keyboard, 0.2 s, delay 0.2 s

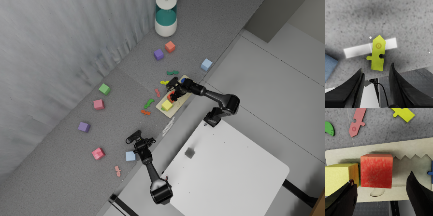R 90 1270 457, -25 96 15, 70 7 71, 68. L -118 1310 126, -6 99 12, 81 -2 59, 35. Camera 1365, 0 96 27, 100 0 0

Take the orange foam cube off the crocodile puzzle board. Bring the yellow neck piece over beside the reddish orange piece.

R> x1
